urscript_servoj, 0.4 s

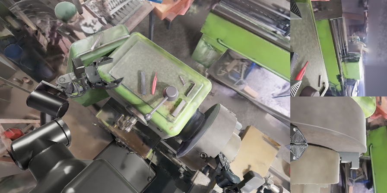R joints 95 -90 -78 -125 -98 22 -11, 452 -260 -8, 60 40 -70, 35 -91 -22, 0. L joints 22 7 51 -160 26 62 -40, 372 341 134, 93 -25 -28, -26 -97 0, 103. Camera 220 16 794, 20 22 -96, 73 -68 0
servoj([1.6564, -1.5727, -1.3582, -2.1797, -1.7128, 0.3892, -0.1854]) # right
rq_move(255) # right
servoj([0.3879, 0.1261, 0.8979, -2.7966, 0.4556, 1.0778, -0.7049]) # left
rq_move(0) # left

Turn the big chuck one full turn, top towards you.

servoj([1.7595, -1.5038, -1.2465, -2.2360, -1.5548, 0.1998, -0.1517]) # right
